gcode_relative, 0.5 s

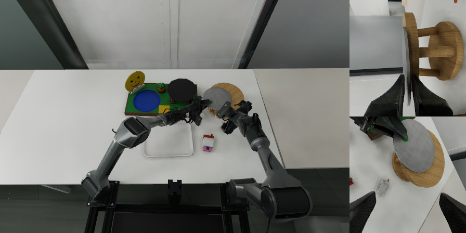R 307 -292 188, 65 -6 -76, 60 -58 56, 100. L 428 -198 112, 49 -87 -10, -5 9 -100, 11. Camera -137 -21 907, 52 0 -86, 0 -100 0

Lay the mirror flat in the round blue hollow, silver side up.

T1 G91 G1 X-3.8 Y5.8 Z-5.5 A1.9 B1.2 C-3.2 S99.3
T2 G91 G1 X0.5 Y0.1 Z8.8 A0.2 B0.1 C0.2 S0.0
